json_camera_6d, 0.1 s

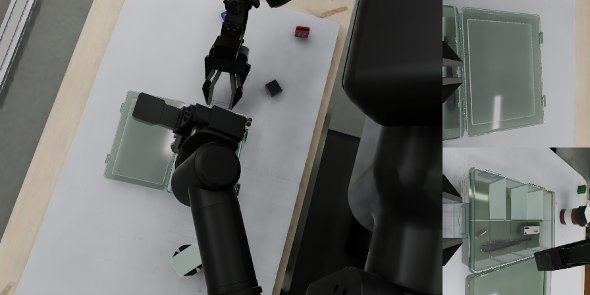R -1 -103 1130, -17 87 46, -98 -21 5, 42. L -83 -12 1050, -34 12 93, 28 -93 23, 13. Camera 1103, 0 -23 -97
{"right": {"position": [-0.001, -0.103, 1.130], "rotation": [-0.141, 0.440, -0.887, -0.976, -0.214, 0.048], "gripper": 0.042}, "left": {"position": [-0.083, -0.012, 1.050], "rotation": [-0.898, -0.334, -0.287, 0.275, -0.935, 0.225], "gripper": 0.013}}

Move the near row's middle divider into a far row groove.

{"right": {"position": [-0.001, -0.104, 1.130], "rotation": [-0.140, 0.440, -0.887, -0.976, -0.215, 0.048], "gripper": 0.028}, "left": {"position": [-0.045, -0.002, 1.056], "rotation": [-0.891, -0.321, -0.320, 0.257, -0.940, 0.225], "gripper": 0.014}}
